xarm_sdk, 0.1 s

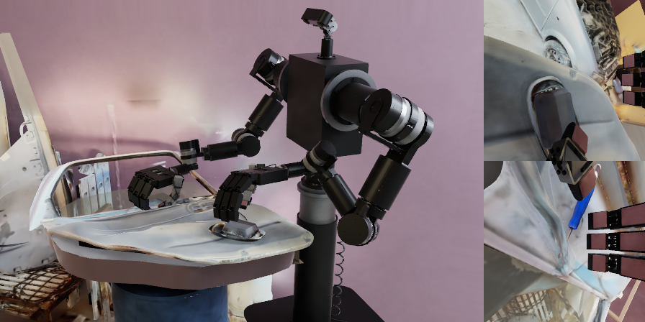R 648 -191 118, 7 90 -43, 99 -11 -7, 39, tips -24 92 162, -31 129 158, -37 153 136, -35 171 109. L 433 267 282, 78 -44 -44, -45 -89 10, 104, tips -29 -94 162, 25 -206 205, 17 -229 179, 17 -247 147. Camera 949 1674 999, -32 -88 -34, -94 34 0
right.set_servo_cartesian([648.0, -190.9, 118.3, -170.8, -64.2, 75.6])
right.set_gripper_position(282)
right.move_thumb(-24.4, 91.6, 161.7)
right.move_index(-31.1, 129.4, 157.7)
right.move_middle(-36.7, 152.7, 135.9)
right.move_ring(-35.2, 170.8, 109.0)
left.set_servo_cartesian([433.1, 266.7, 282.4, 167.7, -63.1, -15.6])
left.set_gripper_position(721)
left.move_thumb(-29.0, -94.5, 161.6)
left.move_index(24.5, -205.6, 204.8)
left.move_middle(17.0, -229.3, 178.9)
left.move_ring(17.1, -246.6, 146.9)

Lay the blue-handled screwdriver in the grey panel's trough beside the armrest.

right.set_servo_cartesian([646.8, -190.9, 117.1, -170.7, -64.3, 75.5])
right.set_gripper_position(275)
right.move_thumb(-24.6, 91.5, 161.8)
right.move_index(-30.9, 129.9, 158.2)
right.move_middle(-36.5, 153.2, 136.2)
right.move_ring(-35.2, 170.9, 109.1)
left.set_servo_cartesian([433.2, 266.5, 282.3, 167.6, -63.1, -15.5])
left.move_thumb(-28.9, -94.8, 161.1)
left.move_index(24.4, -205.4, 204.7)
left.move_middle(17.0, -229.5, 179.1)
left.move_ring(17.0, -246.6, 146.9)
